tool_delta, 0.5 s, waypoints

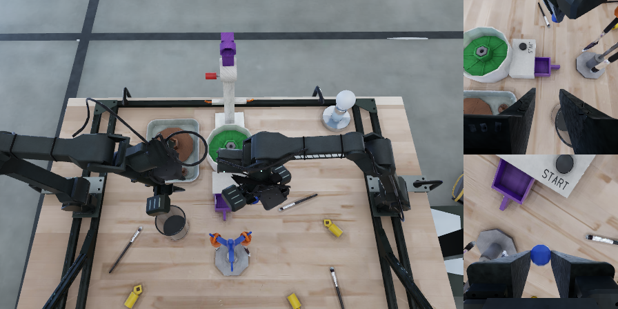R 56 888 274, -4 97 -22, 85 15 51, 23. L -140 817 293, 60 80 2, 2 1 -100, 26. Camera 1020, -1 91 42, 100 1 0

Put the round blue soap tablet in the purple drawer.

R554498504488529505477 L500500500500500500501
